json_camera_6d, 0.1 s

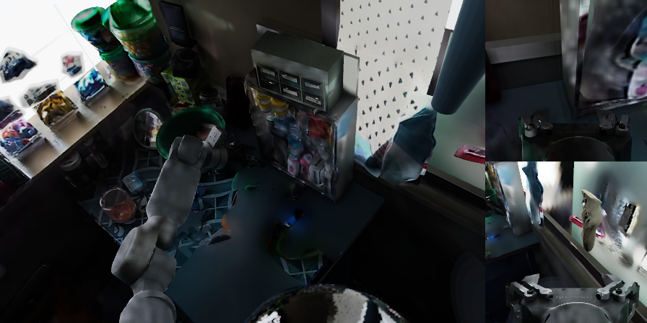R 614 197 666, -12 -25 96, 94 -33 3, 102. L 61 -21 1283, 71 -1 71, 57 59 -56, 80. Camera 1038, -18 -59 -79
{"right": {"position": [0.614, 0.197, 0.666], "rotation": [-0.314, -0.909, -0.273, 0.942, -0.334, 0.028], "gripper": 0.102}, "left": {"position": [0.061, -0.021, 1.283], "rotation": [0.413, -0.805, -0.426, 0.574, 0.594, -0.564], "gripper": 0.080}}

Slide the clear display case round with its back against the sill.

{"right": {"position": [0.614, 0.197, 0.666], "rotation": [-0.314, -0.909, -0.273, 0.942, -0.334, 0.028], "gripper": 0.102}, "left": {"position": [0.061, -0.020, 1.283], "rotation": [0.411, -0.805, -0.428, 0.573, 0.594, -0.565], "gripper": 0.079}}
